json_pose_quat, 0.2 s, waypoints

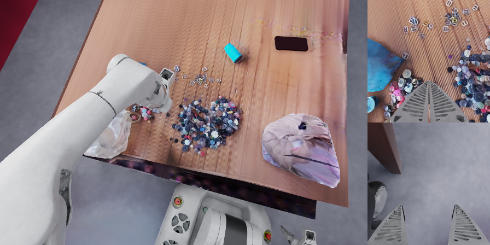R 210 -411 -295, 24 -25 -94, 16 -94 29, 119. L 533 451 39, 21 -2 -98, -16 -99 -1, 0. Base. Camera 310 318 772, 24 4 -97, 34 -94 5
{"right": {"position": [0.210, -0.411, -0.295], "rotation": [0.136, 0.980, 0.096, 0.111], "gripper": 0.119}, "left": {"position": [0.533, 0.451, 0.039], "rotation": [0.002, 0.991, -0.080, 0.108], "gripper": 0.000}, "base": [0.000, 0.000, 0.000]}

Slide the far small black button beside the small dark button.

{"right": {"position": [0.211, -0.411, -0.295]}, "left": {"position": [0.530, 0.451, 0.032], "rotation": [0.004, 0.991, -0.076, 0.115]}}
